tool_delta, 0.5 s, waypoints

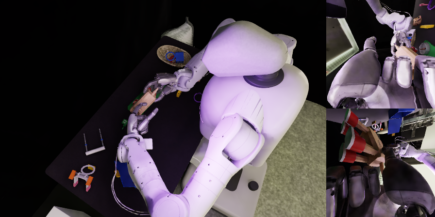R -61 858 581, -67 40 -63, 73 54 -42, 55, tips -55 -62 202, -53 -131 202, -25 -77 96, -5 -81 91, 14 -87 80. L -51 792 461, 74 -3 67, -54 56 63, 79, tips -53 50 200, -54 143 199, -22 72 103, -2 75 100, 16 82 87. Camera 1045, 0 86 51, 100 0 0

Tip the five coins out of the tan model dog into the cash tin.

R498490508503504475484m500500500 L510470511499500499502t500501500i500499500
